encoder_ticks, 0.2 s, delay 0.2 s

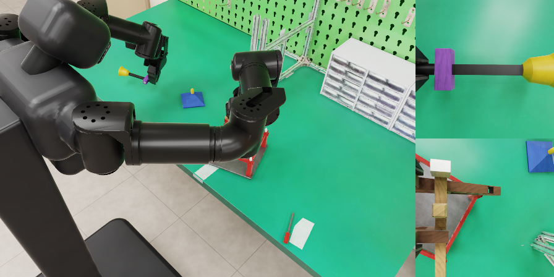R joints -85 -42 89 -89 -83 66 4, 535 -159 202, 25 28 -93, 75 -66 0, 77. L joints -78 28 -113 -51 -151 -47 57, 544 358 62, -8 16 -98, 90 44 0, 13. Camera -202 -740 1057, 49 49 -72, 72 -70 1
1077,1573,3056,1037,1100,2804,2092,77,1165,2365,761,1468,329,1509,2695,13

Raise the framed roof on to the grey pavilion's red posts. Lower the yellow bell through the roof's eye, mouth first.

1082,1580,3056,1047,1096,2804,2082,72,1165,2365,761,1468,329,1509,2695,0
